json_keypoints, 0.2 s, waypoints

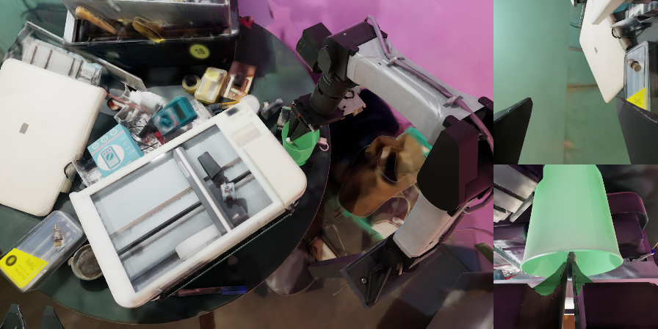R 341 -243 119, -6 25 -97, -99 8 9, 5. L 284 330 191, 80 -59 -12, -12 4 -99, 86. Camera 150 7 764, 28 -18 -94, -53 -85 1
{"right": {"points": [349.2, -272.5, 235.0, 354.0, -243.5, 117.9, 329.0, -241.6, 120.1]}, "left": {"points": [188.1, 400.5, 205.0, 277.5, 331.8, 138.0, 290.6, 328.0, 243.4]}}

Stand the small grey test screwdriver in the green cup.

{"right": {"points": [351.8, -277.0, 225.5, 351.4, -247.8, 108.7, 331.6, -246.3, 110.8]}, "left": {"points": [188.2, 400.6, 205.0, 277.5, 331.7, 137.6, 290.6, 328.0, 243.7]}}
